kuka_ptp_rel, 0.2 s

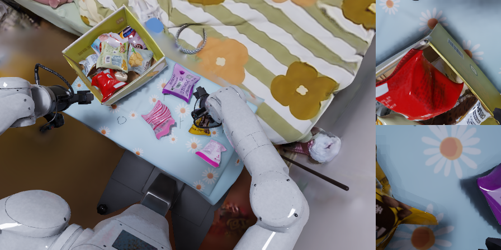R joints -3 -84 -39 -65 18 -13 41, 448 30 82, -3 23 -97, 48 86 19, 71. L joints -102 -46 137 -134 27 -19 -19, 254 391 256, 26 0 -97, -48 87 -13, 78. Camera 314 22 1039, 4 2 -100, 49 -87 0

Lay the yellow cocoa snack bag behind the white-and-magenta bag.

R: PTP_REL {A1 1.72, A2 2.03, A3 -0.51, A4 -3.14, A5 -7.60, A6 -7.64, A7 -1.23}
R: GRIP(71.4)
L: GRIP(78.8)
